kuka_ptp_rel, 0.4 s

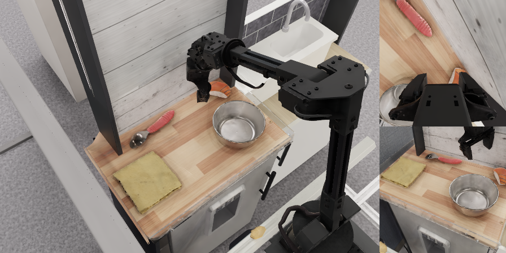R joints -3 18 7 -4 52 -58, 385 -33 95, 20 -8 -98, 81 -55 21, 51. Camera -24 306 707, 45 -34 -83, -60 -80 0

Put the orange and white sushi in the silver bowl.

PTP_REL {A1 -3.69, A2 5.64, A3 -4.61, A4 -2.69, A5 -0.26, A6 8.75}
